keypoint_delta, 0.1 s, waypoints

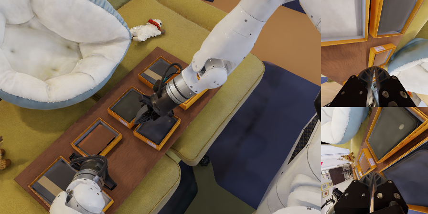R -73 884 529, -74 65 -20, 64 76 10, 0. L -184 882 402, -5 68 73, -76 -50 42, 0. Camera 974, 0 83 55, 100 0 0

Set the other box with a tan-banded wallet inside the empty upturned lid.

R523499548501501499501501500 L514500547501501500501500500
